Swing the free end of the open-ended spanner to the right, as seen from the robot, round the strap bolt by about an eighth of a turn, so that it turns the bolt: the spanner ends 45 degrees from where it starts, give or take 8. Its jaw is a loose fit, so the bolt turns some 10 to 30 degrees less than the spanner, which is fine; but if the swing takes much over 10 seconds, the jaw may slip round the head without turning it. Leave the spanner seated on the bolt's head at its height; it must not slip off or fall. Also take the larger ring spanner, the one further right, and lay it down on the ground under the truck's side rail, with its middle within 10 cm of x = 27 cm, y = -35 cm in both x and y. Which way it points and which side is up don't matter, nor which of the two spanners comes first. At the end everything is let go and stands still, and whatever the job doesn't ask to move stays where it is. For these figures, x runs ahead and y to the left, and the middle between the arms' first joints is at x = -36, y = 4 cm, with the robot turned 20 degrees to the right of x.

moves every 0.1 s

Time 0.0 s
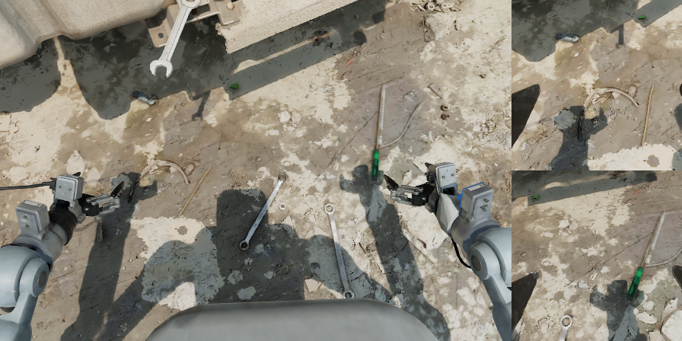C569 R583711330478560577596501526102e621660184 L414709327517559579598500480101e390663176

L506478503502501499494
L511456506504502499494
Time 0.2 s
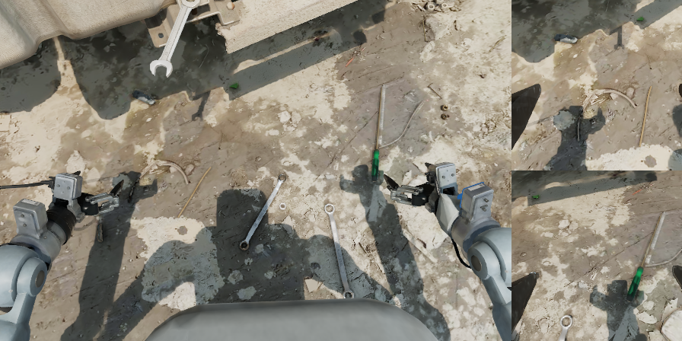C569 R583711330478560577596501526102e621660184 L415705327518558580598499479099e390662176

L515442510506502499490e485486507
L515442510506502499493e480481510
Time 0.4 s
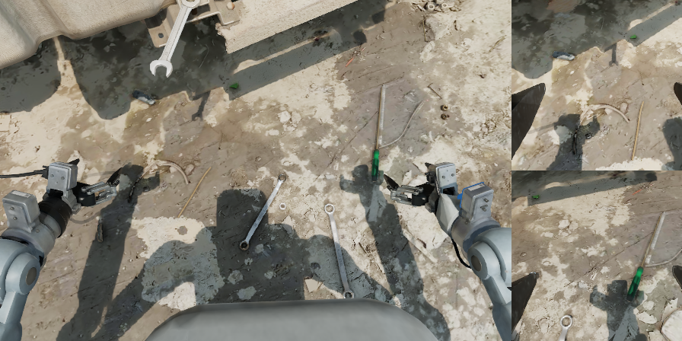C569 R583711330478560577596501526102e621660184 L418693329520554582598498478093e387661178

L514445508505503500489
L514445507505503500492
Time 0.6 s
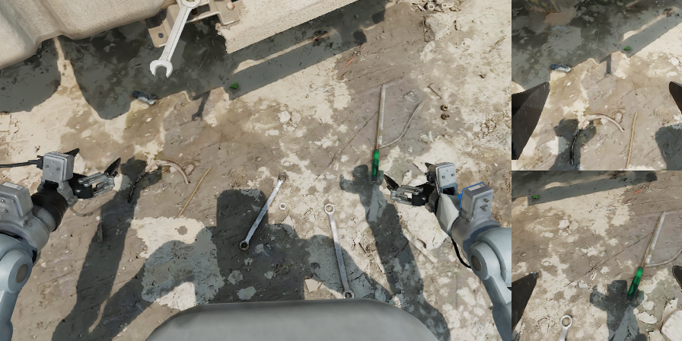C569 R583711330478560577596501526102e621660184 L421683330522552583597498476087e384658180

L514442509507502500489e481482514
L514443509506502500493e477473515
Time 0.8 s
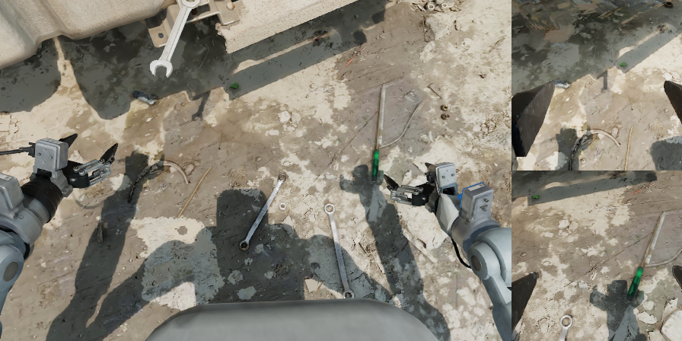C569 R583711330478560577596501526102e621660184 L424671332523548585597498475081e380655183

L514446508505503500489
L512445508506503500492
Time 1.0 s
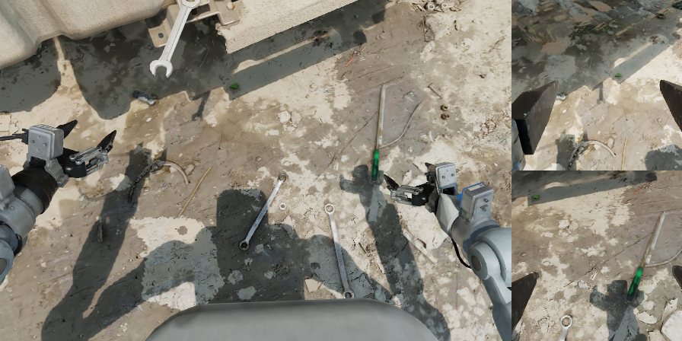C569 R583711330478560577596501526102e621660184 L427660334526545586596498473075e376650187

L512444508506502500489e481472518
L513444508506502500493e481469520
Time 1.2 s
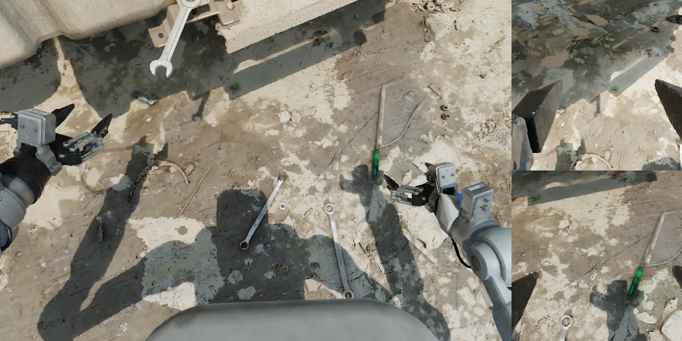C569 R583711330478560577596501526102e621660184 L429649336527541587596498471069e372644191

L516446509506502500488
L518448511506502500491
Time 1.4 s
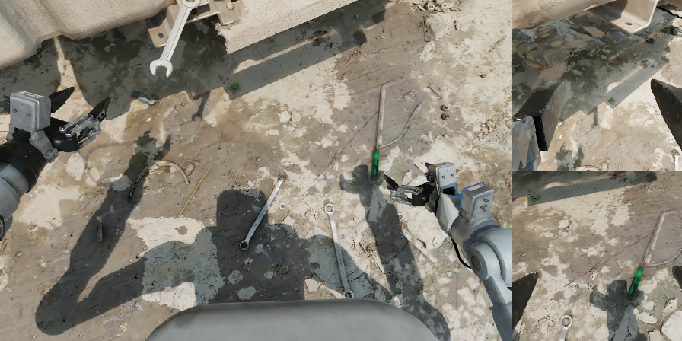C569 R583711330478560577596501526102e621660184 L433638338529538588595498470062e369639196

L526453515504502500490
L531458519502502501494e482453547
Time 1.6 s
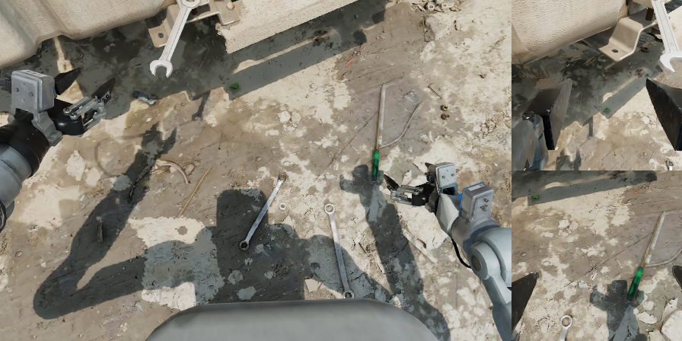C569 R583711330478560577596501526102e621660184 L439629341530537588595498468057e365632205

L532472520500501502494e487450547
L530487519
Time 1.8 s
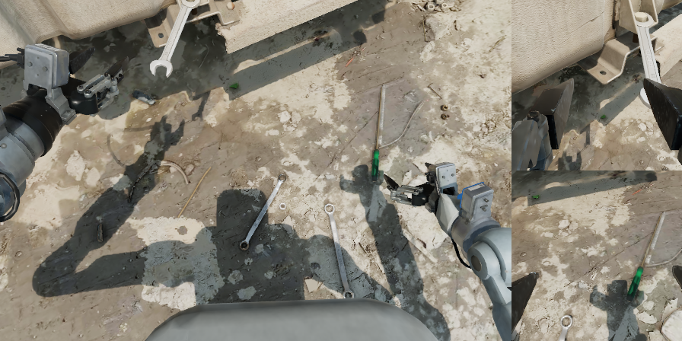C569 R583711330478560577596501526102e621660184 L446624345530537588595499468054e363622215

L527495516498500501500
L517498510
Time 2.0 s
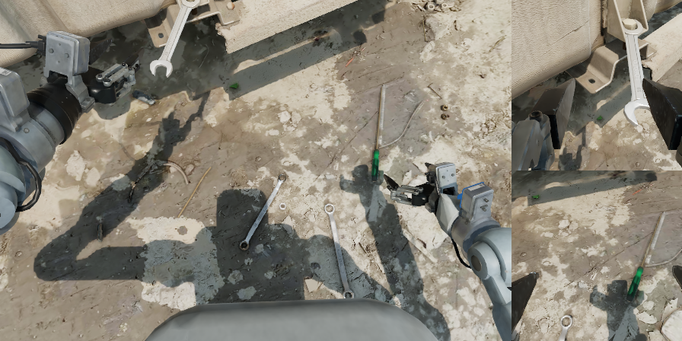C569 R583711330478560577596501526102e621660184 L451623348530538587595499468053e363615222

L513498510498500501500
L514499510
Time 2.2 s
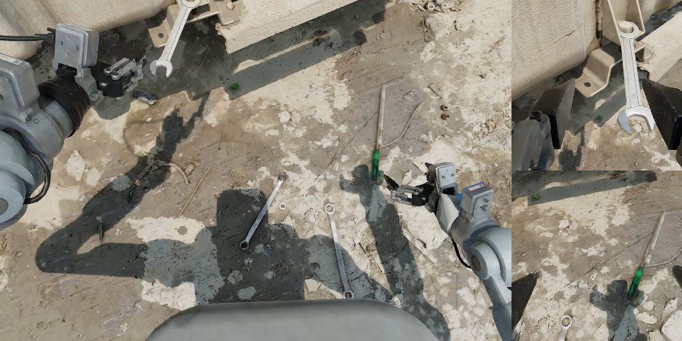C569 R583711330478560577596501526102e621660184 L454623349530539587595499468053e363611226

L514499509
L511500507499500501500
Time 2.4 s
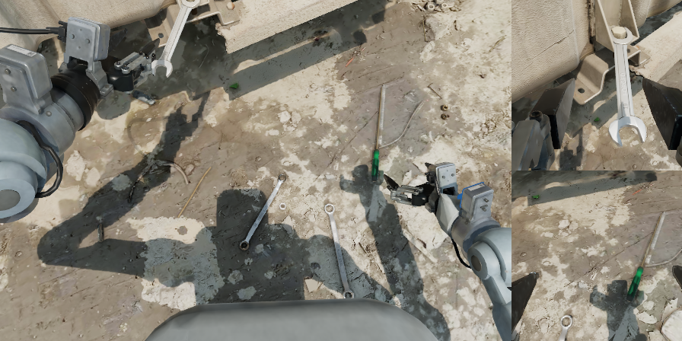C569 R583711330478560577596501526102e621660184 L457623351530540587595500468053e364608230

L509501506
L507500505
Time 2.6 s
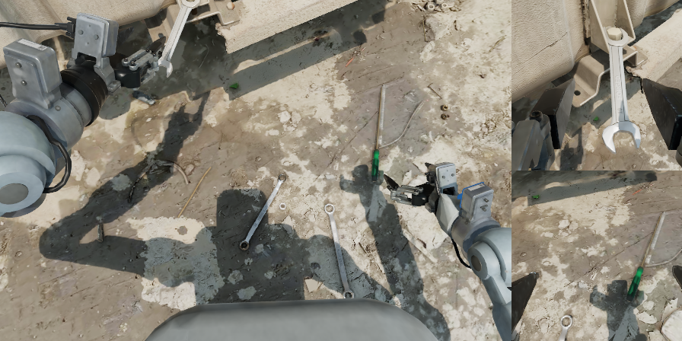C569 R583711330478560577596501526102e621660184 L459623352530540587595500468053e364606232

L505500504499500500500
L505500504
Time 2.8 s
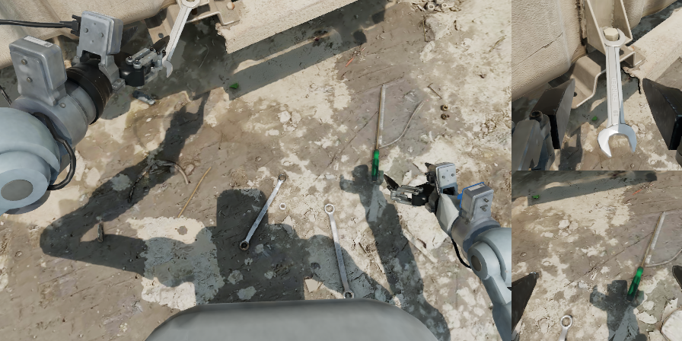C569 R583711330478560577596501526102e621660184 L460623353530541586594500467053e365604234

L505499505e504486507
L505500505499499500500e504485507
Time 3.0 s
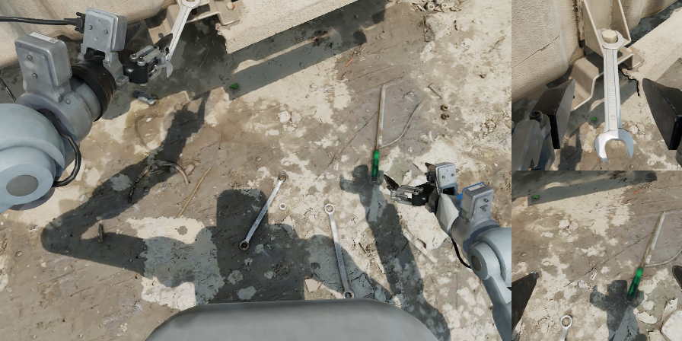C569 R583711330478560577596501526102e621660184 L461623354530542586595500467053e365602235

L502499503
L500498502
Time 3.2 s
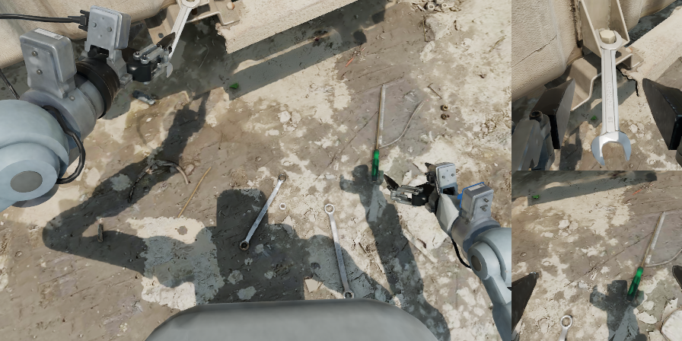C569 R583711330478560577596501526102e621660184 L462623354529542586595500468053e366600236

hold
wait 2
L503510506500500500493
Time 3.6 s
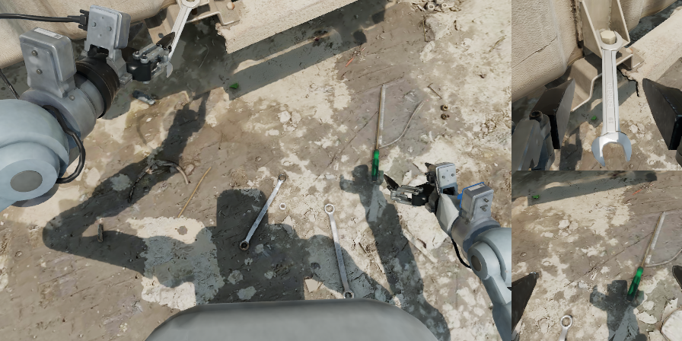C569 R583711330478560577596501526102e621660184 L462623355529542586595500468052e366600237

L505518510500500500493
L505521508499501500495
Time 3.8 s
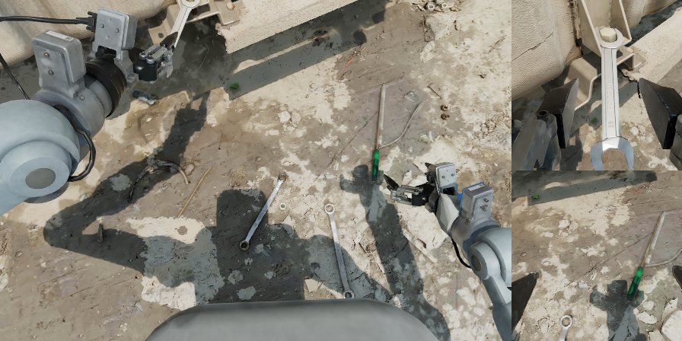C569 R583711330478560577596501526102e621660184 L463626357529541586595500468047e366599239

L504517506499500500494
L503515505499500500495
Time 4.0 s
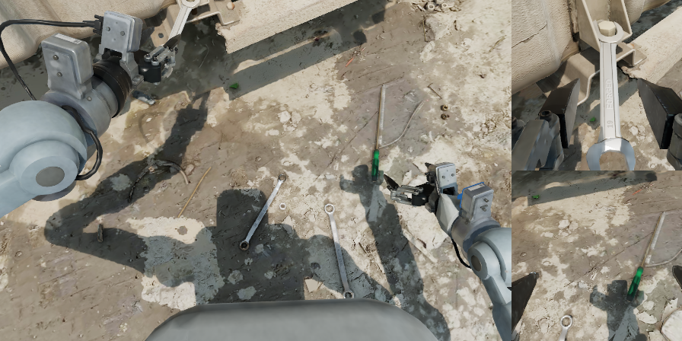C569 R583711330478560577596501526102e621660184 L464629358529542586595500468044e367599240

L503514504
L502511504
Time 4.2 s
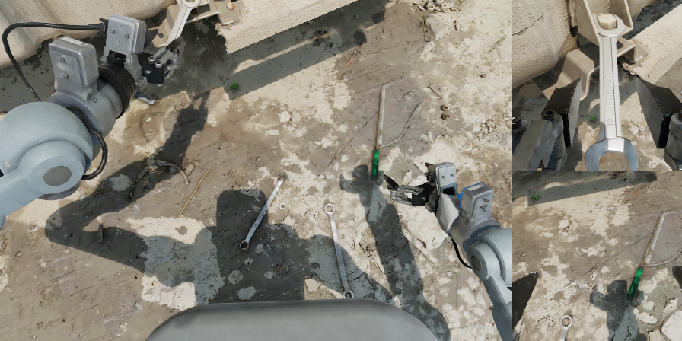C569 R583711330478560577596501526102e621660184 L464632359529542586595500468042e367599241

L502507502
L500506501500500500495
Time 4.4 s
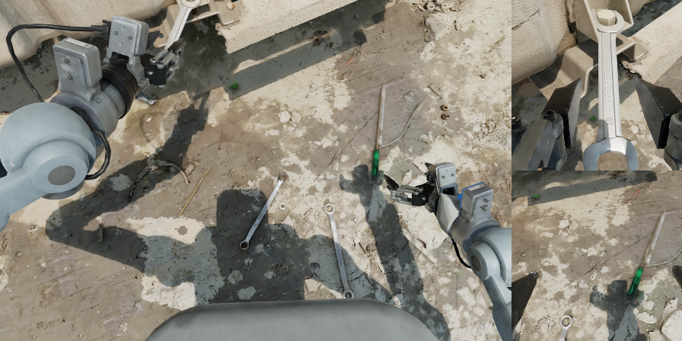C569 R583711330478560577596501526102e621660184 L464633359529542586595500468041e367599242

L500507500500500500495
L501509499
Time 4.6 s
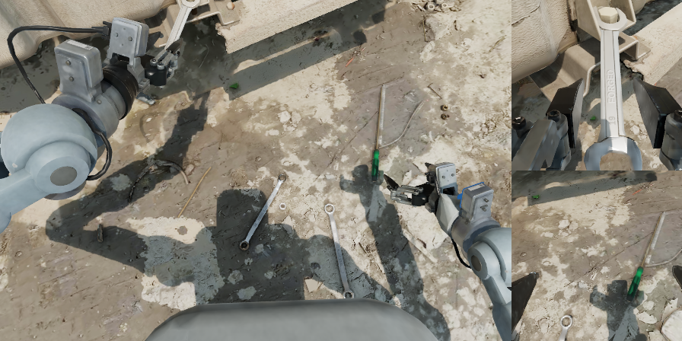C569 R583711330478560577596501526102e621660184 L464634359529542586595500468038e367599242

L501509499
L501508499
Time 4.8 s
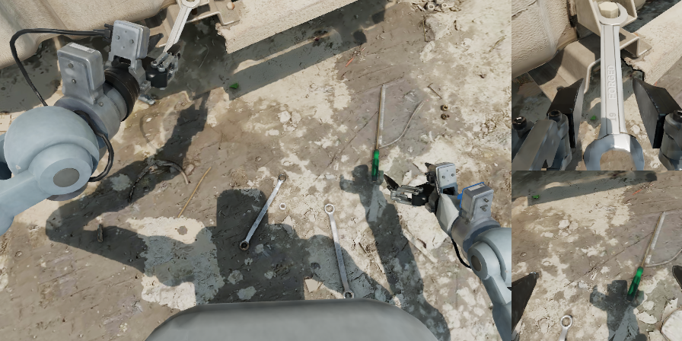C569 R583711330478560577596501526102e621660184 L464635359529542586595500468038e367599242

L502505499500501500463
L502502499500501500463
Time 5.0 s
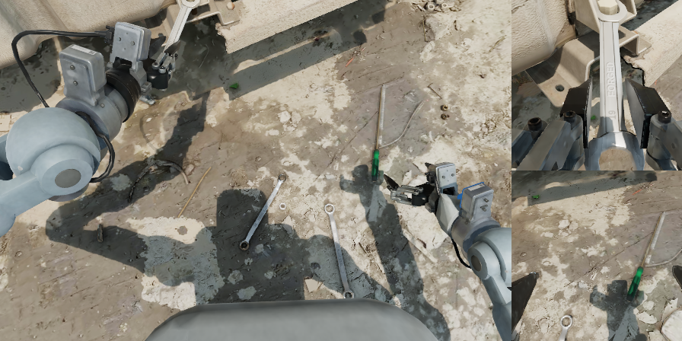C569 R583711330478560577596501526102e621660184 L464636359530542586595500468021e367599242

L501502499500500500475
L500502499500500500484
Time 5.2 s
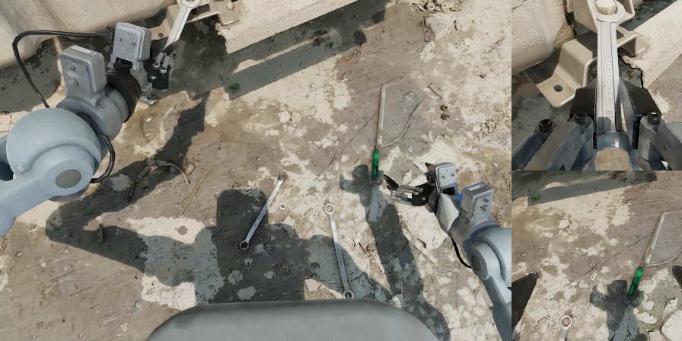C569 R583711330478560577596501526102e621660184 L465636359530542586595500467017e367599242

L499501499500500500484
L500501499500500500484
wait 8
L503501498499496500490
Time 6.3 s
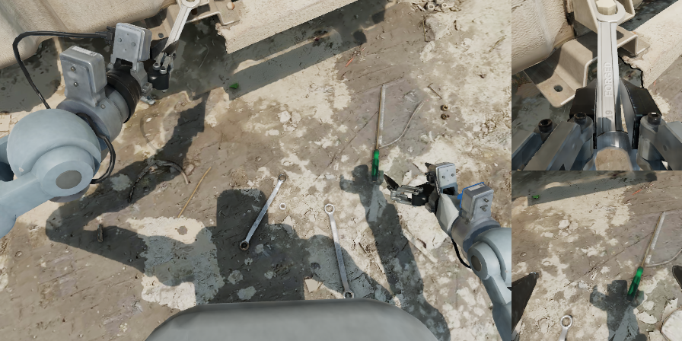C569 R583711330478560577596501526102e621660184 L465636359529541586595499469017e368599243

L506501497499492500490
L509501497500489501490
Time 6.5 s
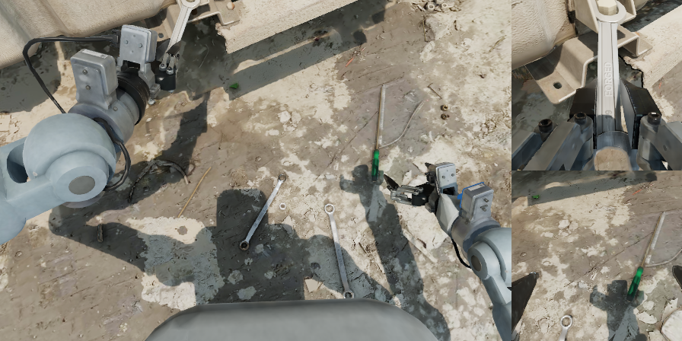C569 R583711330478560577596501526102e621660184 L466636359522542588597499476017e370595248

L510501497500488501490
L512500498500487501490
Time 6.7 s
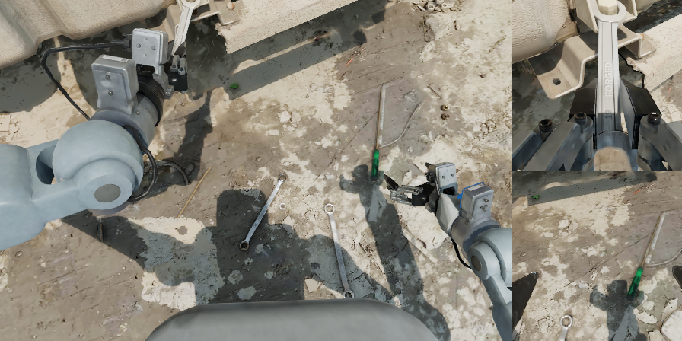C569 R583711330478560577596501526102e621660184 L468636358514542590599499485017e375590255

L513500499500486500490
L514499499500486500490
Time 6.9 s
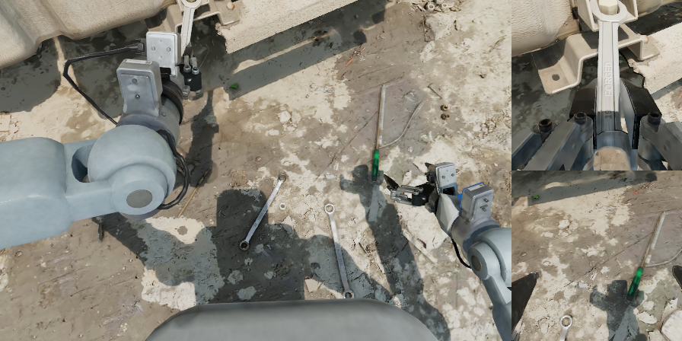C569 R583711330478560577596501526102e621660184 L470636358504542591600499496017e382585265

L514499500500485500490
L514499501500484500490e556464537
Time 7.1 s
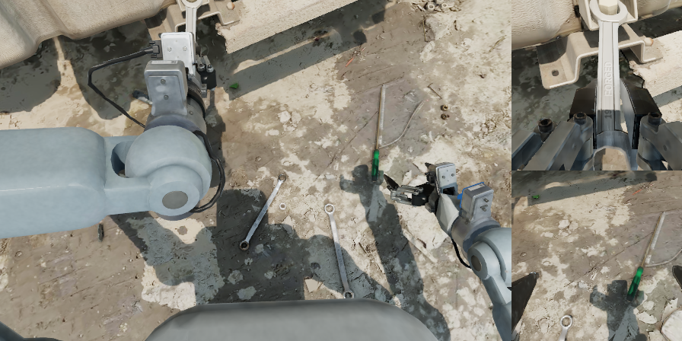C569 R583711330478560577596501526102e621660184 L472636357493542591600499508017e392579273

L515499502500484500490e561461530
L513499504500485501490
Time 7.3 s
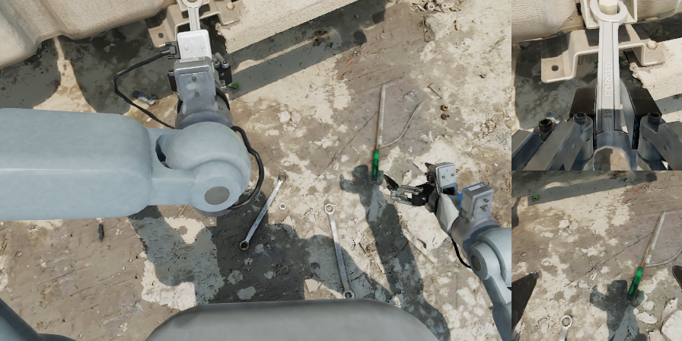C569 R583711330478560577596501526102e621660184 L475636358483542589598499520017e404571279

L512499504500487501490
L508499503500492500490e540472502
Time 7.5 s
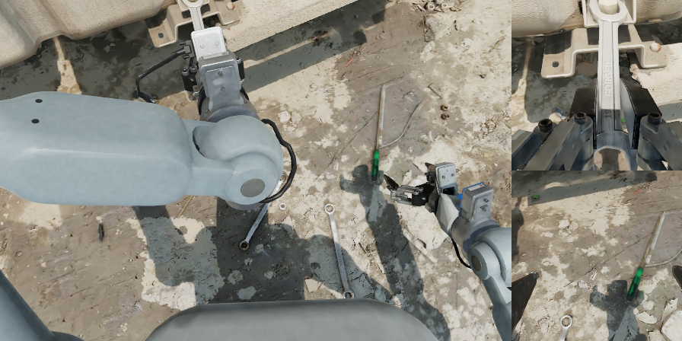C569 R583711330478560577596501526102e621660184 L476636358475542587596499528017e414567282

L507498504500493500490e535475497
L507498504500492500490
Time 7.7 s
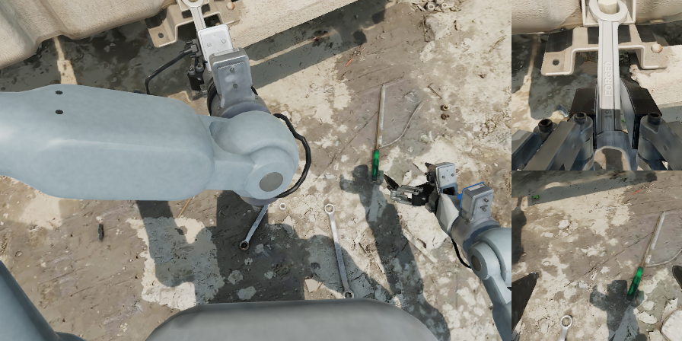C569 R583711330478560577596501526102e621660184 L478636358470542586594499533017e421562282

L507498504500492500490
L507499504501492500490
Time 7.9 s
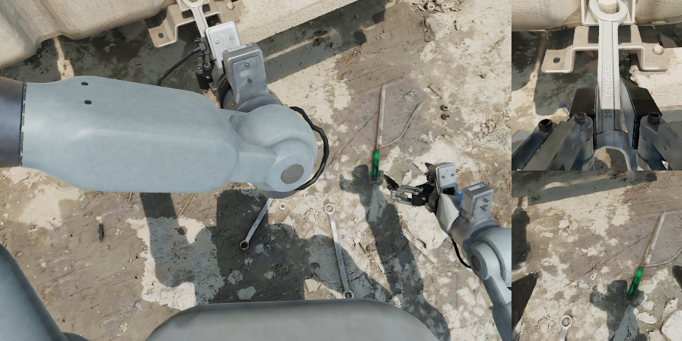C569 R583711330478560577596501526102e621660184 L479636359465543584592499539017e428559282

L507498505501492500490
L506498504500494500490
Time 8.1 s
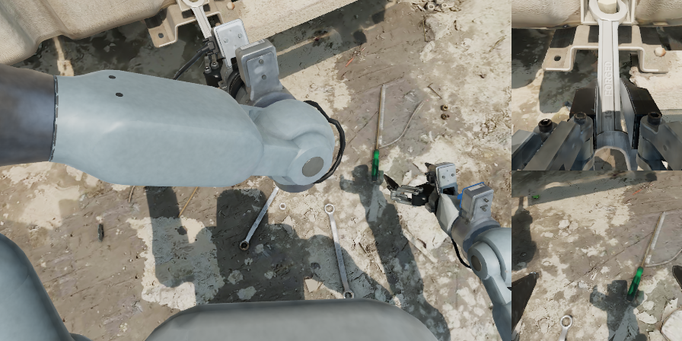C569 R583711330478560577596501526102e621660184 L480636359461542582590500543017e434557282

L503498503
L502498502
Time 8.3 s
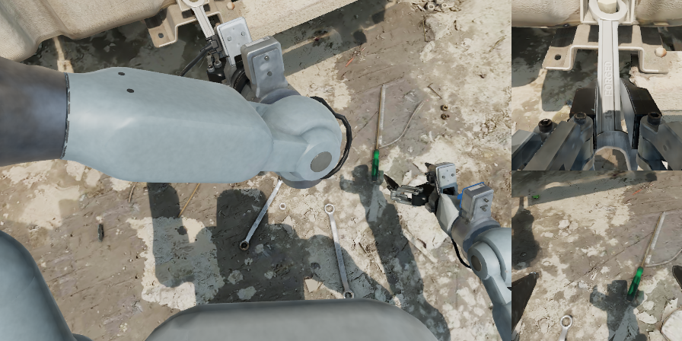C569 R583711330478560577596501526102e621660184 L480636359460543581589500545017e436556282

L501499502
L501499502
L501499502
L501498502
L501498502
L501499502
L501499502501500500534
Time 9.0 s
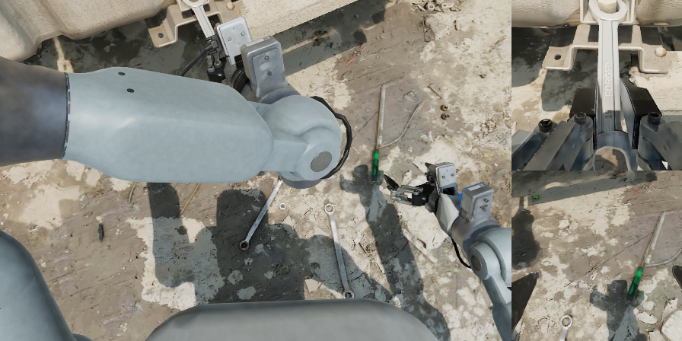C569 R583711330478560577596501526102e621660184 L480636359460543581589500545019e436556282

L501499502501500500534
L501499501500500500528
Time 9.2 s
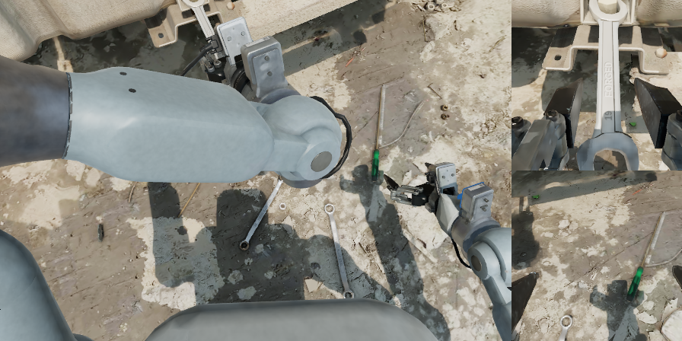C569 R583711330478560577596501526102e621660184 L480636359459542581589500545044e436556282

L502498500500500500510
L502499500
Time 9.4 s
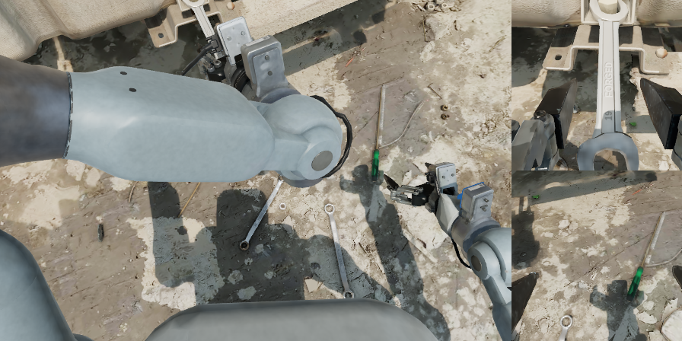C569 R583711330478560577596501526102e621660184 L480636359459542581589500545049e437556282

L502499501
hold
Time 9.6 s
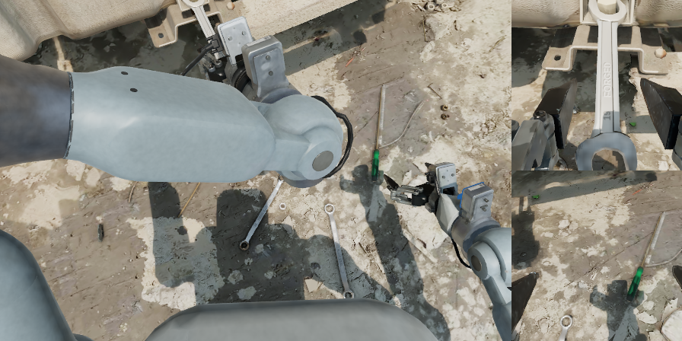C569 R583711330478560577596501526102e621660184 L480636359459542581589500545049e436556281

hold
L500484500500503500500
L499468499500506500500
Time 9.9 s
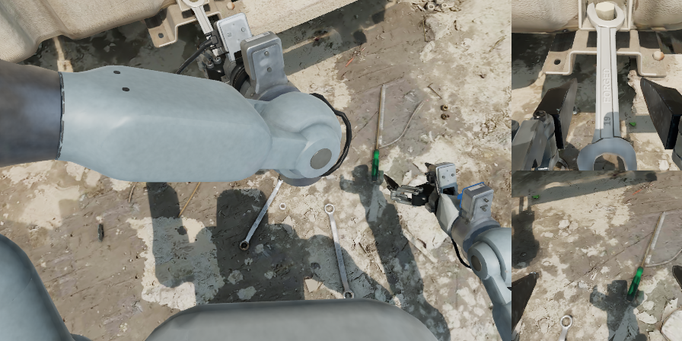C569 R583711330478560577596501526102e621660184 L480632360461543582590500543049e433555279

L493466496501511499500
L491475493501515500500
